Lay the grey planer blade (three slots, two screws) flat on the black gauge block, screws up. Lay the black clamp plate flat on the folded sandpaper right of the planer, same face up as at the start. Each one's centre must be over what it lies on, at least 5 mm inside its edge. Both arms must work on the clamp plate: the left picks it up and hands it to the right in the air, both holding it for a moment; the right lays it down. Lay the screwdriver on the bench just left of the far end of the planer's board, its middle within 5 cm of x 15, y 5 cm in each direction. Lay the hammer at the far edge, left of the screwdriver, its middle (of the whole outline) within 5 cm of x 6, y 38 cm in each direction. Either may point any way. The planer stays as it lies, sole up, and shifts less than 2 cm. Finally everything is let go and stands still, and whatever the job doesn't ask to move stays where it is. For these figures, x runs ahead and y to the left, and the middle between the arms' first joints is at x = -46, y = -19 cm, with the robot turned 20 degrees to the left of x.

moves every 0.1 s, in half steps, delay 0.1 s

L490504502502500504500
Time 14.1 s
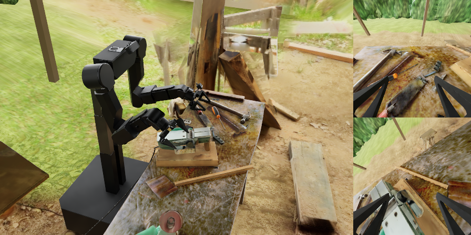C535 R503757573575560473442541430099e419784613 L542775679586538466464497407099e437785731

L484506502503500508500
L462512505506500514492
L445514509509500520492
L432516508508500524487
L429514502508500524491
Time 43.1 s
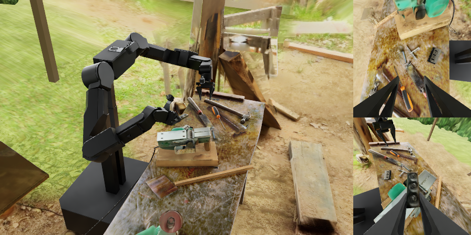C535 R496744593569555547564484425025e397746544 L539766679499582442403512519053e499728767

R472506457500510503490e452492499 L534534546504482507500
R467504450504514504490 L537538548503480506500
R460510435504518507490 L543554565506474508500
R469508451500512506490 L530540550506480508500
R472508454500510506490 L530536547504480507500
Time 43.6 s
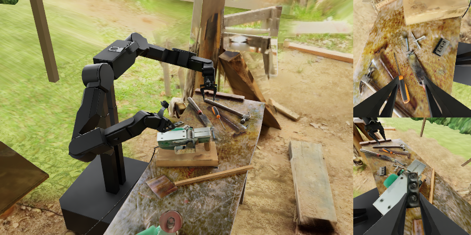C535 R490744582572556541557487419025e385742542 L545773688503583445401508507053e496729770

R469506443504514504490 L534540551504480507500
R459512423502520507490 L539554570507474510500
R473512447499514507490 L531540551504480507500
R474512448502512507490 L528538549504482507500
R470512439503514506490 L531540551504480507500
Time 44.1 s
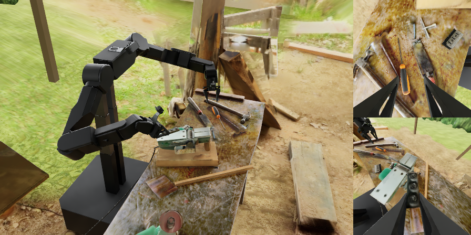C535 R485743571575555536549490413025e374737542 L551781697506585447400504495053e494729772

R462522420502520510490e447480510 L536548561506476508500
R467538433503520508490e455500518 L526544552503480508500
R471552443503518506490 L522532540503484506500
R475558457504514507490 L516524529503488506500
R481566468506514505490 L510516518502492504500
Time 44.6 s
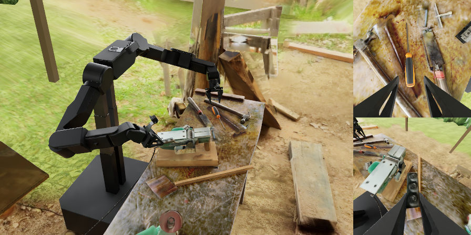C535 R478752555578558525536492407025e365737545 L557788706509587451401500483053e493730772

R485574472504512504490 L507510510
R482586478509512505490 L504508504
R485562483506510505490 L504508504
R485560486504508507490 L504506504
R487568482502510504490 L504506504
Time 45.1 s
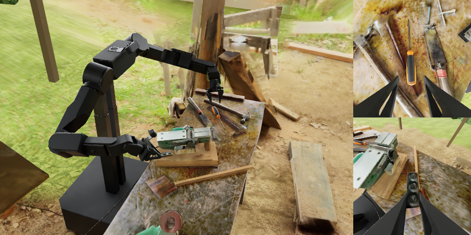C535 R477763551579558521530494405025e363743550 L557789707509587451402500482053e493730772

R481588479506512505490 L503504503
R480568492507508507490
R483558489506508508490
R486554489503506506490
R484560491504508507490
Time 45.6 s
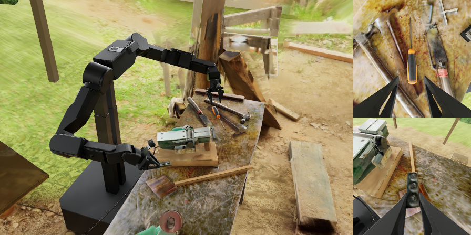C535 R475776545580558515522496402025e362747554 L557789708509587451402500481053e493730772

R484556496504506507490e495522523
R484546499504504504490
R487536496504504504490
R487532496
R487530499502502504490
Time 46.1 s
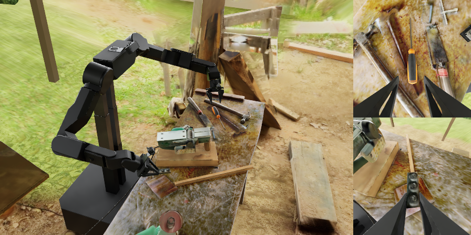C535 R474783544579559515520498402025e362750556 L557789708509587451402500481053e493730772

R489528498
R489530500503504503490
R487530499502504504490
R489526503
R489520503
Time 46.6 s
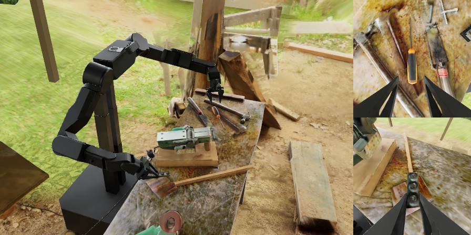C535 R474786543580559513518498402025e362751557 L557789708509587451402500481053e493730772

R489518506
R489516506
R490516507
R492514506
R494508503
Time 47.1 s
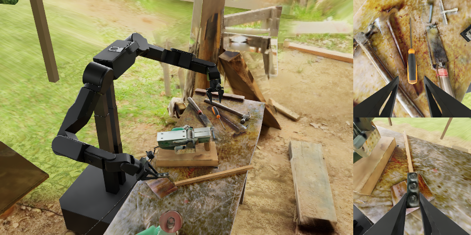C535 R473787543579560513517498402025e362751558 L557789708509587451402500481053e493730772

R496504502
hold
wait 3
R500512500 L500512497
R499524499 L501520493500496500500
R497542500 L501538484500494500500
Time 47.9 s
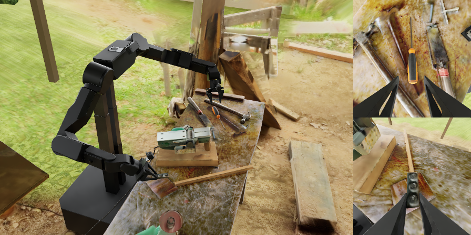C535 R472790543579560513518498402025e362752558 L558791709510587452402500479053e493731771

R497548500 L501542476
R499544501 L498540476497498503500
R501520499 L501522487
R506508497 L498520493
R507504496 L501522490
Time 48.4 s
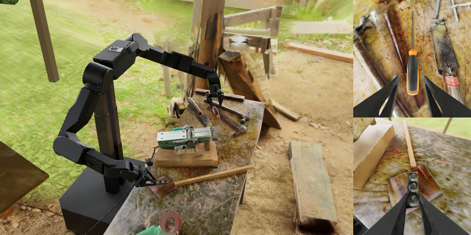C535 R471799544578561513517499402025e362754560 L559798706512587452403500476053e494735769

R506508497 L500524486500498500500
R506506500 L497522486
R507504498 L494520489
R507502498 L497514489
R508498497 L500514489
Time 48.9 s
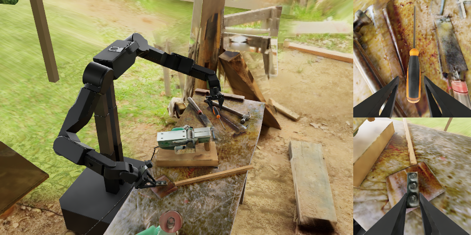C535 R470802544578561513517499402025e362755560 L559802704513587452403500475053e494736767

R510494498 L500516489
R510492498 L498512490
R510492498 L498506490
R510492498 L498504493
R510492498 L498504493
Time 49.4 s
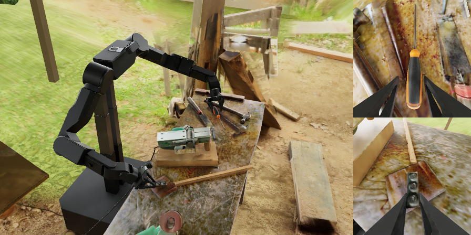C535 R470802544578561513517499402025e363755560 L559803704513586451403500474053e494737766

R508492497 L498502493
R506494497 L497502492
R503498497 L498502493
R501498499 L500500494
hold
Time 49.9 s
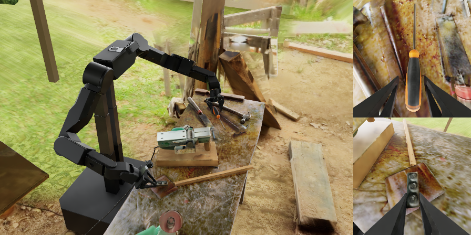C535 R471801544578561513517499402025e363755560 L559804703512587451403500475053e494737766

hold
hold
hold
L500500500500500500460
L500500500500500500460
L500500500500500500460
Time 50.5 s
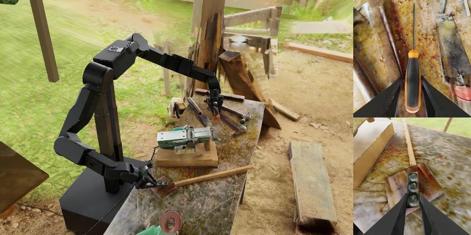C535 R471801544578561513517499402025e363755560 L559804703512587451403500475029e494737766

L500498500500500500472
L500498500500500500472
L501498499500500500472
R500500500500500500525 L501482499
R500500500500500500525 L501466499
R500500500500500500522 L504444487499498499490
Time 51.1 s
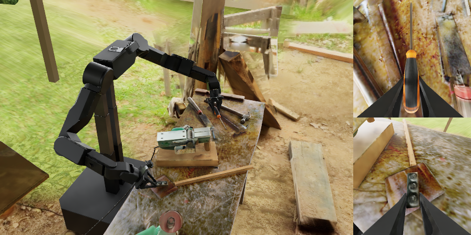C535 R471801544578561513517499402047e363755560 L558803703510588453404497474029e495737766

L506422467497498494490
L508434477498502493490
R499490499 L509454464498498493490
R496480499 L513472449498488496490
R493476499 L503472426496492496490
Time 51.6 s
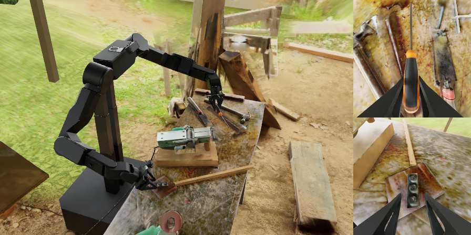C535 R472800544579560514517500402049e362754560 L560795696515589456406499466029e496738763

R483462498 L496478405493496496490
R471448492 L499480405493494496490
R463444493 L500482412496494496490
R473464497 L502482439497498497490
R472468498 L502480436496496496490
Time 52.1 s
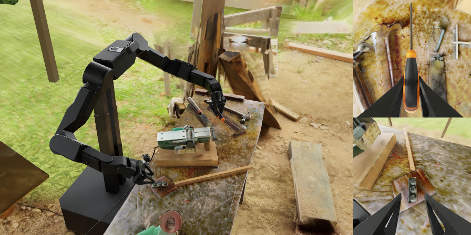C535 R469789543579559514517500401049e358750559 L560795679518587455408498460029e498744755

R462462497 L508484433498490496490
R452454493 L499484411497494497490
R466468495 L496480428494500497490
R476480499 L499480434496498496490e506520456
R480486501 L505488436500490497490e505522447
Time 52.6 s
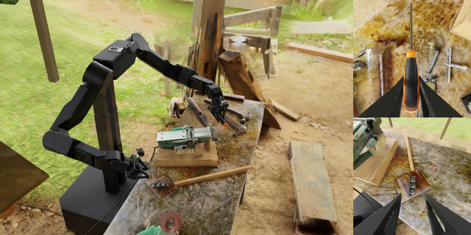C535 R462780542580559514517500401049e352744558 L562795664524588459413500450029e500749743

R476484499 L500488415494490500490
R482490499 L498488432493496499490
R486496500 L507490446499494499490
R490500502 L514498450501486499490
R492502503 L512494429500486500490
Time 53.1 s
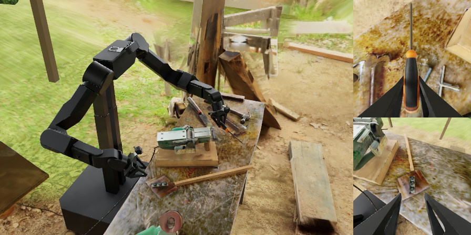C535 R461778542580559513517500401049e350743559 L563793651528587460418500442029e502752732

R492502503 L497494434
R492502503 L500500442499496499490
R493502502 L510508452501488499490
L510512449501488501490
L500502450
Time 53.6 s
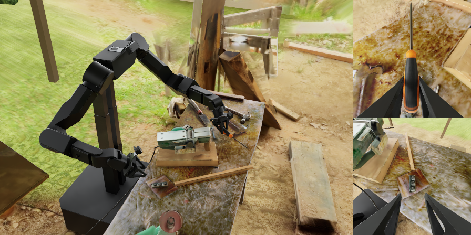C535 R460779542579560514517499402049e350742558 L563795635531587461423499437029e503753720

L502512472
L508524494501496499490
L508532500503494500490
L501526490
L495522487
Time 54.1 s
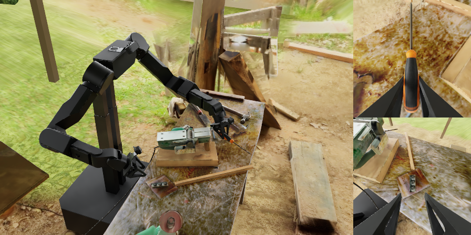C535 R459779542579560514517499402049e350742558 L564799629532586461424499435029e503754713

L498514496
L500514503
L500516503
L499518501
L497520500
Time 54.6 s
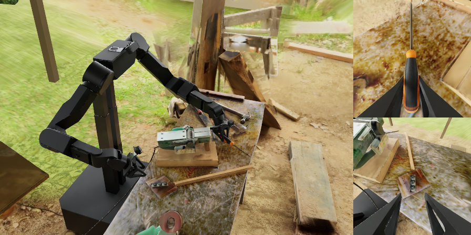C535 R459779542579560514517499402049e350742558 L564802629533586461424500435029e503754712

L496516499
L496510499
L497506500
L497504500501500501525
L497504500501500501525
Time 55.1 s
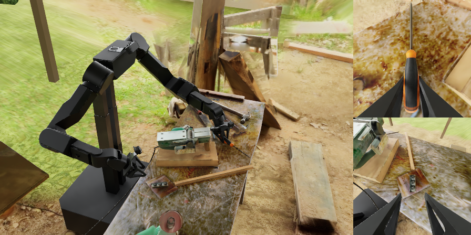C535 R459779542579560514517499402049e350742558 L564803629533586461424500435039e503754711

L497504500500500500522
L499504501500500500505
L499504501
L499504501
L499504501
L499504501
L499504501
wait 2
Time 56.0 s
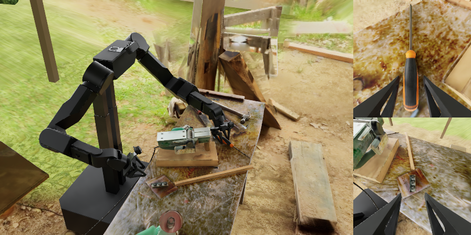C535 R459779542579560514517499402049e350742558 L564804629532586461424500435051e503754711

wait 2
L500494500
L500488503
L499464504
L500442511500500500500
L507426528503498497500
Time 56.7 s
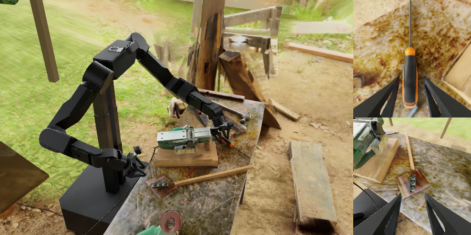C535 R459779542579560514517499402049e350742558 L562801629530588464423500436051e503754712

L520428560508494497500
L534446581511492497500
L538460580511492497500
L536466570511494497500
L535468571511494497500
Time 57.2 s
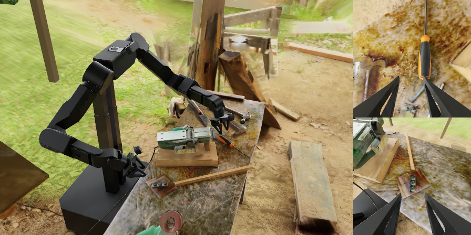C535 R459779542579560514517499402049e350742558 L565796645529593477427506432051e504751720

L536470575513492498500
L535472577514492497500
L535472577514494497500
L533474578516494498500
L535474580516492498500
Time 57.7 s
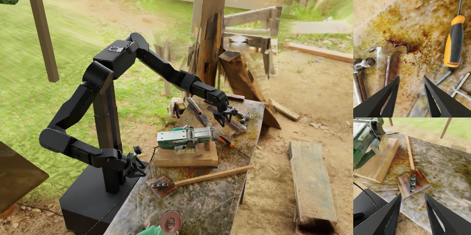C535 R459779542579560514517499402049e350742558 L570794662528596491430514430051e507747728

L536476581516492498500e520458538
L535480582517492499500e520454538
L535484591520490499500
L534486590520490499500
L531488587520490502500
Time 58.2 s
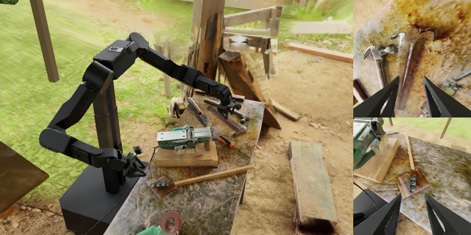C535 R459779542579560514517499402049e350742558 L575792679527596506433523429051e509740734

L532484585518490501500
L526484560511492497500e513462524
L521486553510494498500e512462522
L521486553511496500500
L523484554510494498500
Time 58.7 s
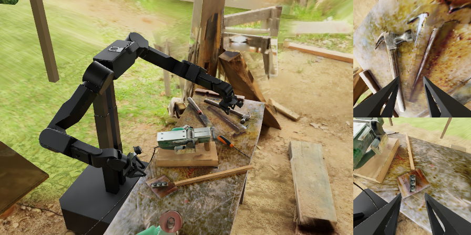C535 R459779542579560514517499402049e350742558 L579792690525595517436529429051e511735738

L521486553510494498500
L517486546508494500500
L515484536506494500500e510468512
L515484534504496498500e512466514
L518482536507496496500
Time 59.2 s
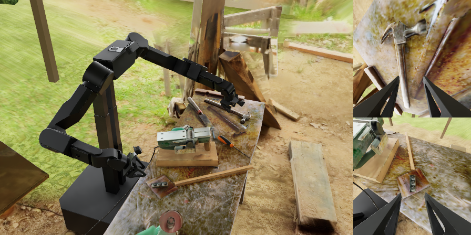C535 R459779542579560514517499402049e349742558 L580792696523595522436532430051e512732739

L515486536506494497500
L512488531504496498500
L514486529
L514484526e507472510
L512484522e507474510
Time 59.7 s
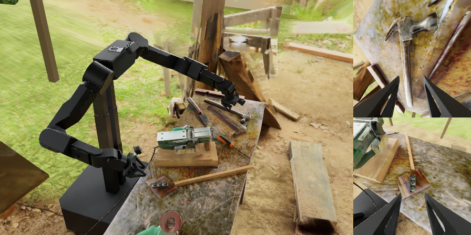C535 R459779542579560514517499402049e349742558 L581792699522594525438533429051e513729740

L512482522
L509486517
L508486515
L508486515
L507488510
